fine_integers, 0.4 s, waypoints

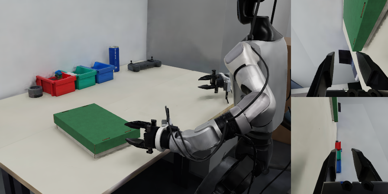R 261 -141 82, 51 86 -2, 2 1 100, 28. L 184 406 91, 98 16 -10, -10 2 -99, 41. Camera -319 966 478, 58 -73 -35, -78 -62 0
26062,-14074,8160,5458,19412,19180,2845,18439,40578,9082,-13293,11781,-10242,4066

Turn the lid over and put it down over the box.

26063,-14075,8168,5446,19428,19164,3008,18237,40687,8978,-13367,11800,-10209,4003
